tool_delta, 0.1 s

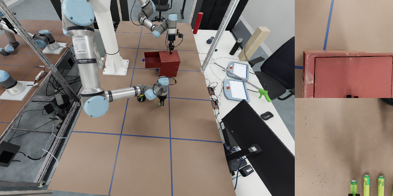R 128 963 613, 5 100 -1, 8 0 100, 8. L 236 777 1108, 3 90 -43, 9 -43 -90, 8. Camera 1009, 0 82 58, 100 0 0

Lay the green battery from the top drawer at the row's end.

R501501506500500500492 L500500500500500500499
